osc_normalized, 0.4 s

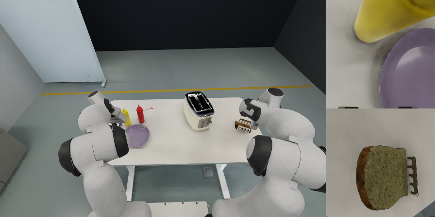R 534 -508 173, 15 -9 -99, 85 -49 17, 78. L 555 394 106, -8 -31 -95, -25 -91 32, 31. Camera -83 61 961, 68 2 -74, 0 -100 -2

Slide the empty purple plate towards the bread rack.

[0.000, 0.000, 0.000, 0.000, 0.000, 0.000, -0.99, -0.048, 0.018, -0.043, -0.036, 0.010, 0.028, 0.08]
